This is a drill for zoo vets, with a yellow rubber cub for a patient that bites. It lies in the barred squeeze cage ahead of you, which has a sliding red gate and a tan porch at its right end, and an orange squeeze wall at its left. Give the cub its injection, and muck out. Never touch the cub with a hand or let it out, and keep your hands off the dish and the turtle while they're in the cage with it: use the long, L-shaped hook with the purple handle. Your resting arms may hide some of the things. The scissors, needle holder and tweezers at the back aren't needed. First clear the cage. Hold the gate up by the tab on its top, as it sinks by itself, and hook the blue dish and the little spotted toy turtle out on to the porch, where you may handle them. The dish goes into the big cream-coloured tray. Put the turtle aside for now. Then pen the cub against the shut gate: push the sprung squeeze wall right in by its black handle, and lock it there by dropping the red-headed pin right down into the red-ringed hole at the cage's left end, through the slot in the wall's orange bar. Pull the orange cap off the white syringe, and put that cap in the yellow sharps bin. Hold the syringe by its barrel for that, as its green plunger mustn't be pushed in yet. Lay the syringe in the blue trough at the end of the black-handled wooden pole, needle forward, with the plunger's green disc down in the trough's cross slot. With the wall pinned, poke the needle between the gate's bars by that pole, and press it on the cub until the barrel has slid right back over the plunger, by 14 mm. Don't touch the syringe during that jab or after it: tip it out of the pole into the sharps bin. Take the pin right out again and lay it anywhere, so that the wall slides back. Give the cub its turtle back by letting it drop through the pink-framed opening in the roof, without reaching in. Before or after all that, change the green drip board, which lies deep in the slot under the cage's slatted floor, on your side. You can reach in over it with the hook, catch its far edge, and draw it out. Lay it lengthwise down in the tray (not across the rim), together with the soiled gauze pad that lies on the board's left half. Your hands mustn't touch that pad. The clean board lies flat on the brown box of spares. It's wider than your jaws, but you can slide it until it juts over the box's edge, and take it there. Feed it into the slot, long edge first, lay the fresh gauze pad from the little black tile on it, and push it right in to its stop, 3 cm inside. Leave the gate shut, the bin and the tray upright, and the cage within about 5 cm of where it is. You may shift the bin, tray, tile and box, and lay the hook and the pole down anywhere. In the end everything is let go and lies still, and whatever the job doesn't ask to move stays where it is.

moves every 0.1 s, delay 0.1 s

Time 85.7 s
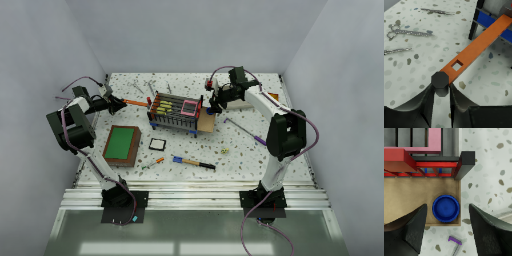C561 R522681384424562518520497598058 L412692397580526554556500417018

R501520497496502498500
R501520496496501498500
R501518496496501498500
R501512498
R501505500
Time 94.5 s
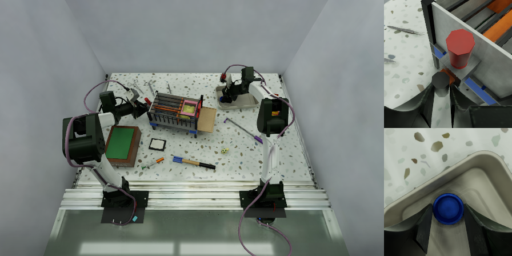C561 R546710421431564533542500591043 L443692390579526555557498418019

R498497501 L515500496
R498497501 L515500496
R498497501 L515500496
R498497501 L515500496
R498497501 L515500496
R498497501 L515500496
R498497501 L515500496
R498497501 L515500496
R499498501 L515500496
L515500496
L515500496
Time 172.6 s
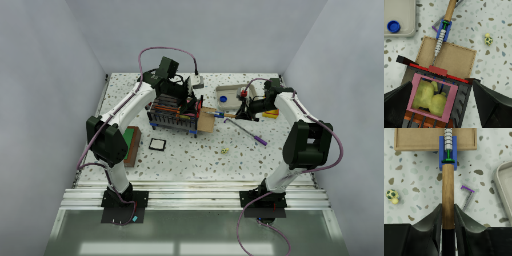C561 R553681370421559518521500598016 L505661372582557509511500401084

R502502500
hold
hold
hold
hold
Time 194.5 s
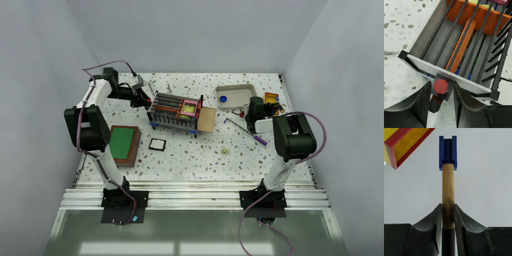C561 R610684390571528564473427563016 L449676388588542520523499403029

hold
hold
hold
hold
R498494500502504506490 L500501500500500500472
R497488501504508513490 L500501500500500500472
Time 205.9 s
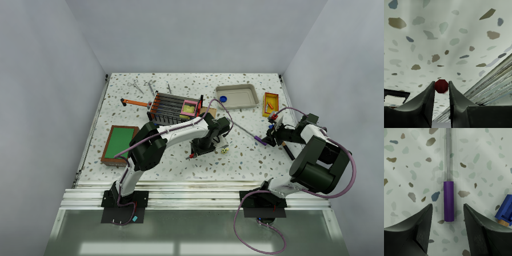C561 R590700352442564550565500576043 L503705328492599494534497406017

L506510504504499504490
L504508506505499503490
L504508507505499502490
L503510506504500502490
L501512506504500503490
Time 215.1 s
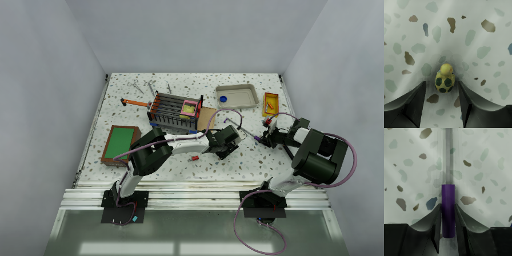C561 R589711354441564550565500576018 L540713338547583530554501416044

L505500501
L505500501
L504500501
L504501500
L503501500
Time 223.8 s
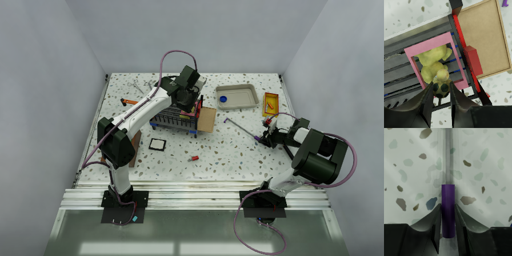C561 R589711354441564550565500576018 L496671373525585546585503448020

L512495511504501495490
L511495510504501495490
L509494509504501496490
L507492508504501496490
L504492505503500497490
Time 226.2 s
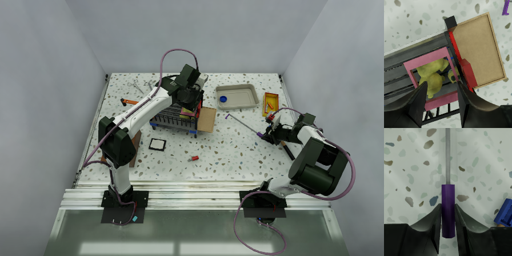C561 R589699353444564552566496575018 L499671376530582549585500447040

R479455472492513497490 L499471493
R471452463492517496490 L494459490499499499500
R468450459492520497490 L488458486497497498500
R471460462492520499490 L480478479492494496540
R475470467492520501490 L477494473488493494540
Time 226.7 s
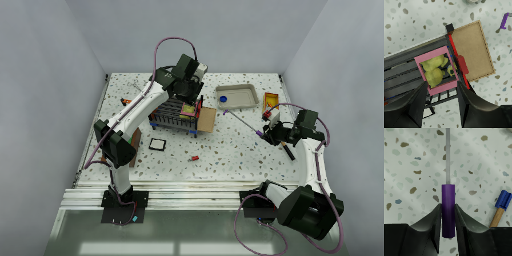C561 R577677341456568559573489567018 L498656375532580551586498448050

R479475473492519502490 L474501471487491491533
R489486483493516502490 L480505478490492493507
R488482487496515502490 L484508479490492492500
R485480489497515502490 L486511479490492491500
R479474487499514502490 L483514477488491490500
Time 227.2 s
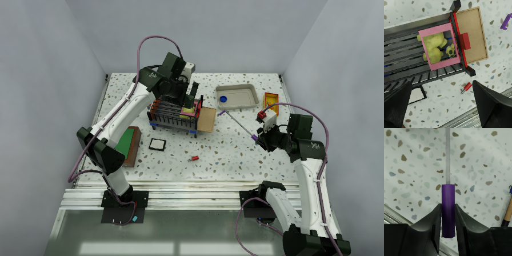C561 R569670333462571560580493559018 L490654367534582547589487457084

R474469488502513503490 L480512479489490488500
R476468490502516504490 L482508481491490486500
R476471493502517505490 L483510481491491486500
R474474496501518506490 L485514483491491486500
R472476498502519507490 L486517485491491486500
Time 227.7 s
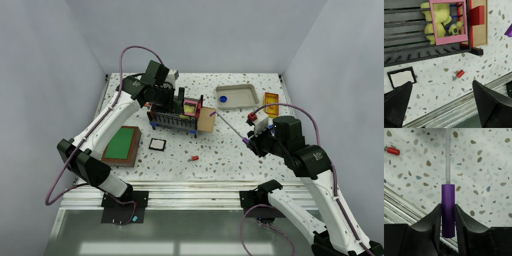C561 R555660324460569561581495559018 L480656358538583541592472472084

R470477500502520508490 L486520486490491486500
R481483507502519506490 L493516491493494489500
R480485508503519506490 L493516493493495488500
R476486506504519507490 L494518494493495487500
R466483500505516508490 L489524491491494486500
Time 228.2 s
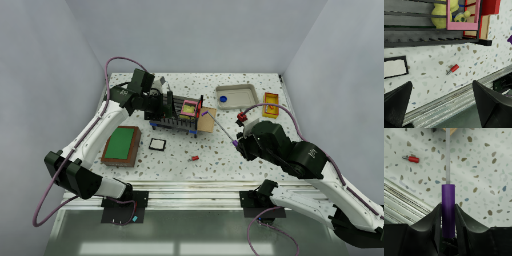C561 R543655319463569562585499552018 L474661353545580539589457485084

R458484497506515509490 L486527491490492486500
R460487499506518508490 L488526491491493485500
R460490499506518508490 L490526492491493485500
R460494498507518507490 L490527492491493484500
R460496497507518508490 L491527492491494484500
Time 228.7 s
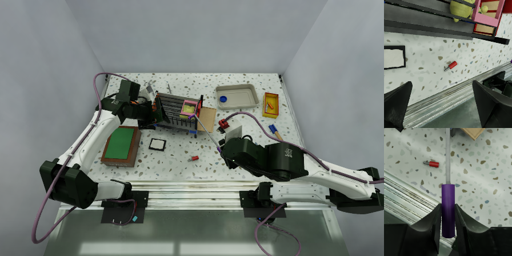C561 R527654312463568563587501550018 L466669350551578536584445501084

R459498496508517507490 L490528492491494484500
R459501496507517507490 L490526491492494484500
R460504496508517507490 L491526490492493484500
R460506496508516507490 L491525489492493484500
R462511497507516506490 L491524488493493483500
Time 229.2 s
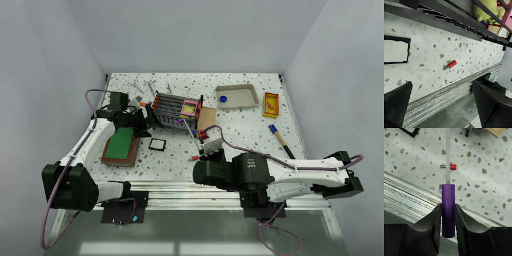C561 R512658305469566568591501541018 L460679347557574535574435518084

R462514498507516506490 L491524488493493483500
R462516499507516505490 L491525487493493483500
R464520500506516504490 L497517489495496487500
R466523501506516504490 L502509492497499490500
R468526503506516503490 L506503495499502493500
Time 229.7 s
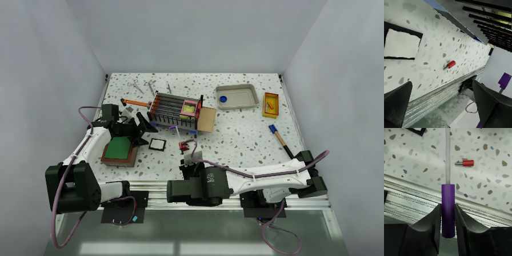C561 R496668300479567571596501528018 L454686344563568537560427532084

R472529506506516503490 L506503495499502494500
R473532508506516502490 L505505494499502495500
R476532510506516502490 L505505494498502496500
R483521511506512502490 L504506494498501497500
R487518513506511502490 L502504496
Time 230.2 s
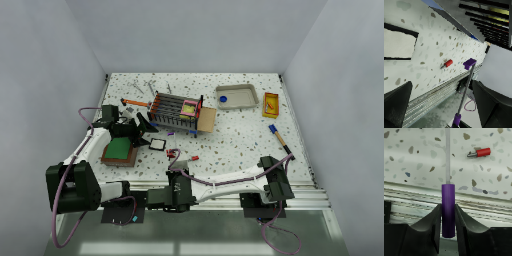C561 R486683298490569572599500513018 L455686344566566536558424530084

R490515515506510502490 L501504498
R489515515506509502490 L500502499
R491518516506508500490
R495516517506507500490
R496510518506506501490
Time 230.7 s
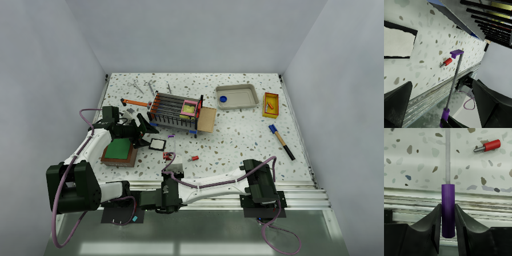C561 R484689299495569572600500507018 L456687343567565536557424530084

R497506519506505502490
R497505520506504502490
R499507520506503501490
R501508520506502500490
R503510518506502499490
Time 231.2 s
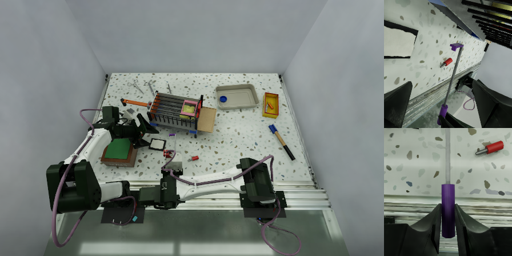C561 R482690302496569572600502504018 L456687343567565535557424531084

R505509516506501497490
R505506514506501498490
R505505512506501497490
R506505512506501497490
R506504512506501497490
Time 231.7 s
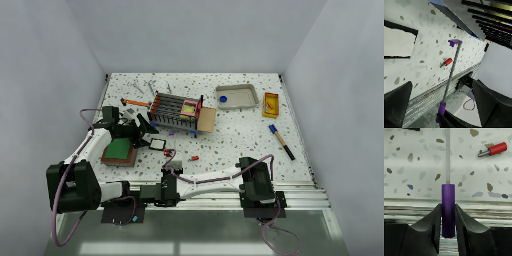C561 R482691303495569572600503503018 L456687343567565535557424531084

R506504512506501497490
R506503512506501497490
R504501510506501498490
R501500507504501499490
R500500503
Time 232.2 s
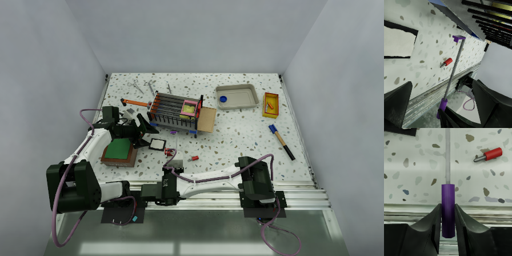C561 R483692305497566575600501503018 L456687343567565535557424531084

hold
hold
hold
hold
hold
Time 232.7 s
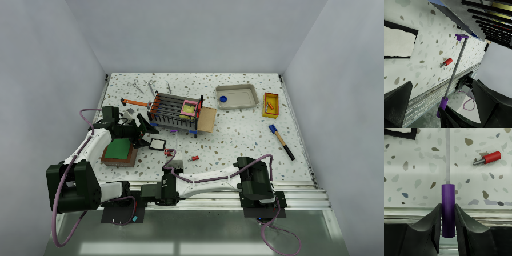C561 R483692306498565576600500502018 L455687343567565535557424531084

hold
R501500502
R501500505500501500490
R502501508500502500490
R502501507
R503501507501502499490
R504502507
R505503507501502498490
R504502507
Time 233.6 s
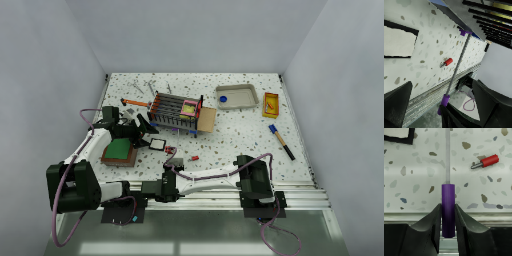C561 R484693309500565576600500500018 L455687343567565535557424531084

R505502508501503499490
R505501508
R504500508500503500490
R504500509
R505500509500503500490
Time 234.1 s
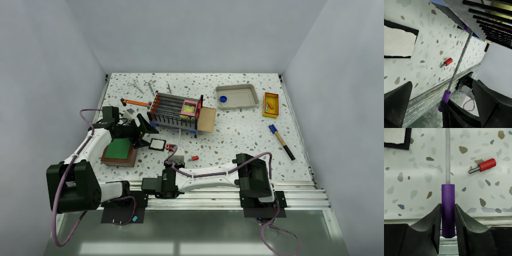C561 R485693312503564576600499497018 L455687343567565535557424531084

R504500508
R505500508500503499490
R505500508
R505500508500503499490
R504499509
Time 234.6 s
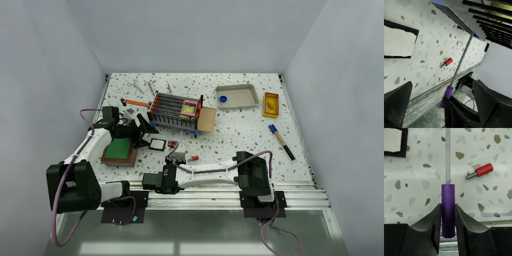C561 R486693314505564576600499494018 L455687343567565535557424531084

R503499509501502501490
R503498511
R503497513
R505496516
R500500500500500500490
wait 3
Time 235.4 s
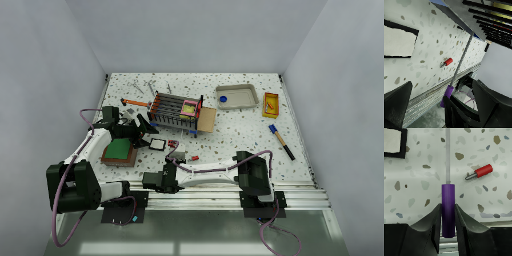C561 R486693315505565576600499494018 L455687343567565535557424531084

R500498499
R499497497
R499496496
R498494495
R498494496
R499494497
R499494498
R499494497
R499494497
R499494498
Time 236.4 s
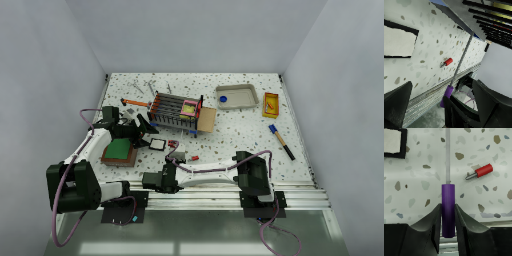C561 R486693315506565576600499493018 L455687343567565535557424531084

R499495498
R499497498
R498498498
R498499498
R497499498
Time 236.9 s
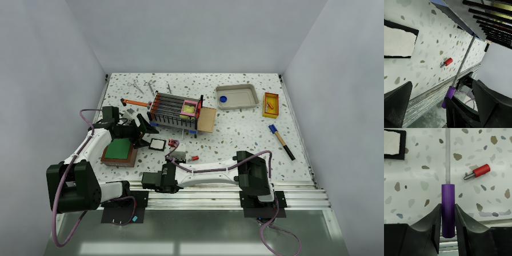C561 R486692315507564576600499492018 L455687343567565535557424531084

R497499499
R498499500
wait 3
R500500503
R501500506
R502500509
R504500511
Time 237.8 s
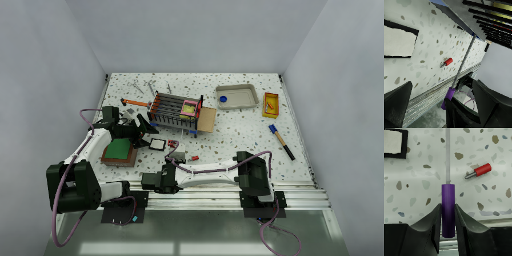C561 R486692314506564576600500493018 L455687343567565535557424531084

R505500512
R507500513500501500490
R509500514
R510500513
R509499512
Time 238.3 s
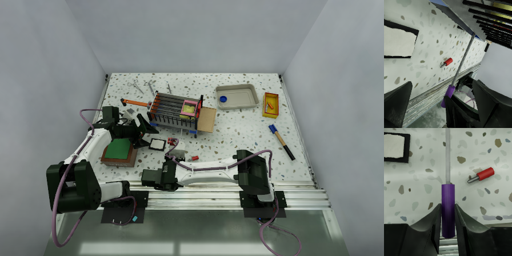C561 R485692317506564576600500492018 L455687343567565535557424531084

R509497512
R508496513
R508495512
R508495512
R508495512499501501490
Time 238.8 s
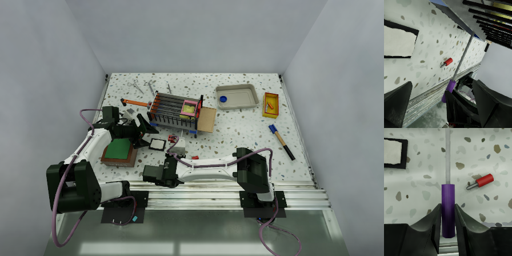C561 R486693320507564577600499492018 L455687343567565535557424531084

R508495510
R508495511
R508495511
R507495509
R507495510498499502490
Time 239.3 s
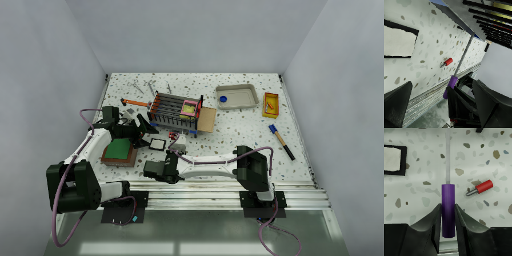C561 R486693324508564577600499491018 L455687343567565535557424531084

R507496510497499502490
R507496509497499502490
R506496509497499502490
R505497508497499502490
R505497506497499502490
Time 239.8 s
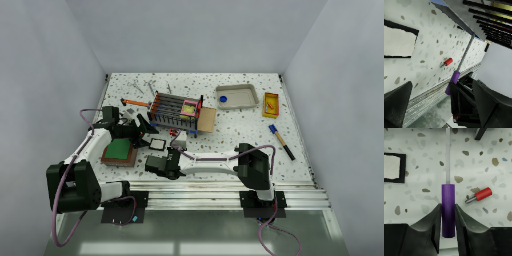C561 R487693327508563577600499491018 L455687343567565535557424531084

R505497507497499502490
R505497507497499502490
R506497507496499502490
R506497508496499503490
R506497508496499503490
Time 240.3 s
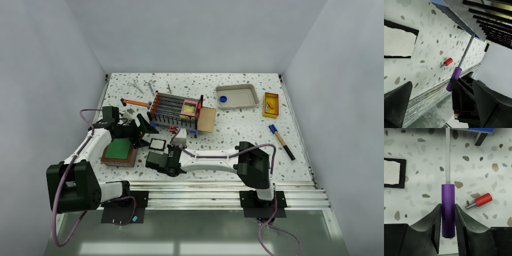C561 R487693330508563577600498491018 L455687343567565535557424531084

R505497507496499503490
R503497506497498503490
R503497506496498503490
R503497506496498503490
R504497507496499503490
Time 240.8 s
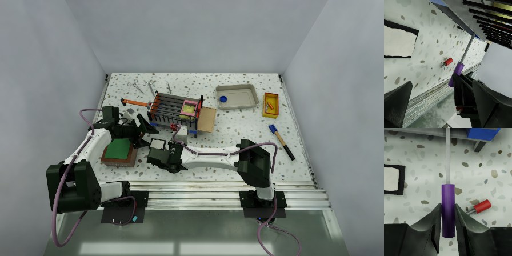C561 R488693333508563577600498491018 L455687343567565535557424531084

R504496508497499503490
R503497506497499504490
R502497507497498504490
R503497507496498504490
R503496507496498503490
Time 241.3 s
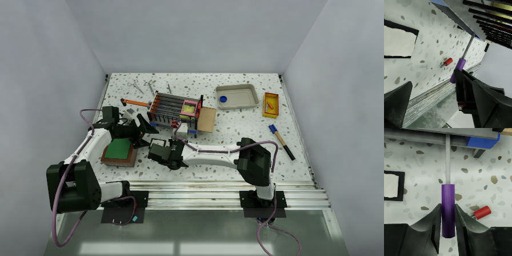C561 R488693337508563577600498491018 L455687343567565535557424531084

R503496507496499504490
R502496507497498504490
R501497506497498504490
R501498507497498504490
R502498508496498503490
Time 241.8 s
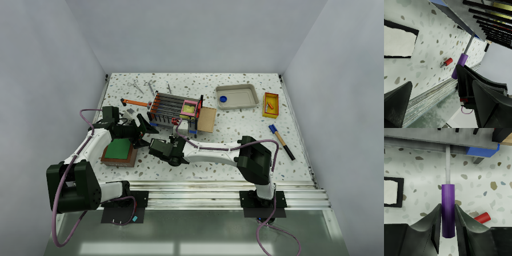C561 R489693340509563577600498491018 L455687343567565535557424531084

R503499507496498503490
R502500507496498503490
R501501507496498503490
R501502505496498503490
R501503505496498503490
